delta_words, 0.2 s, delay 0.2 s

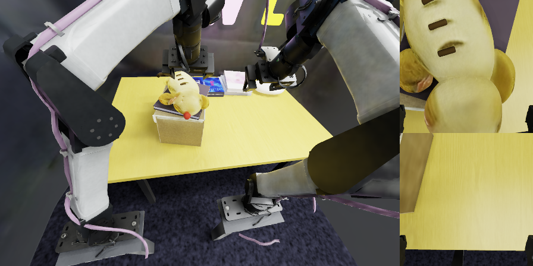R 213 232 415, -8 88 48, 98 -1 18, 90. L -17 220 438, 1 87 50, 100 -4 4, 90. Camera 549, 6 75 66, 100 -8 0

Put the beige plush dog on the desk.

L right 5 down 37 away 20 tipnear 3 ccw 4
